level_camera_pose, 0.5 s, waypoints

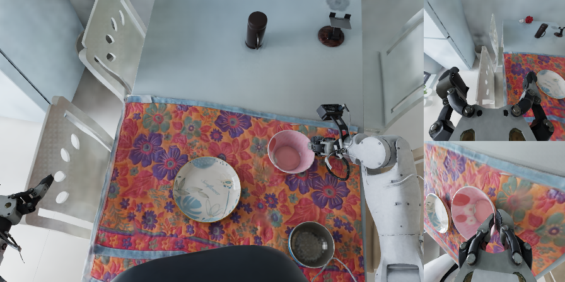R 300 948 371, -46 80 39, 88 39 26, 4. L -414 704 211, 8 29 95, 100 -4 -7, 120. Camera 1016, 0 93 38, 100 0 0
R575737343454580539588539526004 L397676303508529595600496493120

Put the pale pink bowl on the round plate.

R569729341454580539589539526000
